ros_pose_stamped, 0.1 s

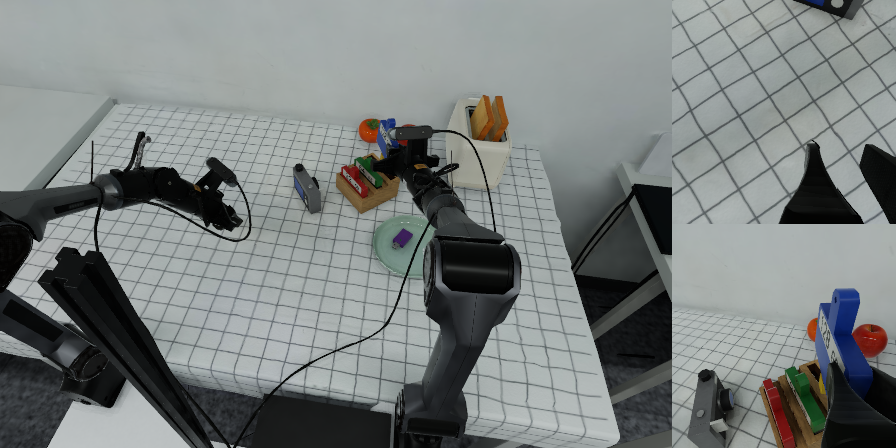R 511 -198 209, 89 36 -29, 35 -93 -8, 14. L 344 144 103, 40 -30 -87, -58 -81 1, 34. Camera -158 -172 766, 61 9 -78, 16 -99 1
right_pose: {position: {x: 0.5109, y: -0.1977, z: 0.2091}, orientation: {x: -0.793, y: -0.122, z: -0.580, w: 0.138}}
right_gripper: {position: 0.0140}
left_pose: {position: {x: 0.3439, y: 0.1436, z: 0.1033}, orientation: {x: 0.920, y: -0.294, z: 0.246, w: 0.082}}
left_gripper: {position: 0.0337}

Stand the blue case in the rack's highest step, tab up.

right_pose: {position: {x: 0.5409, y: -0.2015, z: 0.2155}, orientation: {x: -0.753, y: -0.204, z: -0.599, w: 0.182}}
right_gripper: {position: 0.0000}
left_gripper: {position: 0.0339}
